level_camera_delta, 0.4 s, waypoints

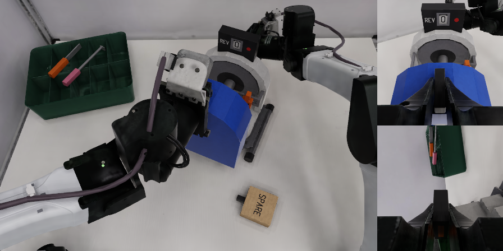R 59 545 530, -87 26 42, 23 97 -11, 16. L 7 410 308, 43 10 90, 90 0 -43, 12. Camera 703, -5 86 50, 100 5 0

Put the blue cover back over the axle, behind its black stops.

R500500500500500499487 L514504518501502500488
